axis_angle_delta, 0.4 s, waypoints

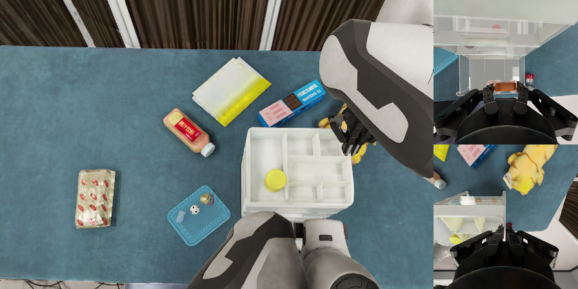R 445 -268 241, -35 -2 -94, 7 -100 0, 5. L 239 -210 103, 23 -7 -97, 5 -100 8, 53. Camera 184 -22 852, 37 4 -93, 9 -100 -1

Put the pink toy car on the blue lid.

right position: 0.0 0.0 0.0; rotation: 0.30 -0.27 0.91 0.1; gripper: 0.0
left position: 0.7 16.9 1.3; rotation: 0.07 0.20 0.98 20.9; gripper: 1.2
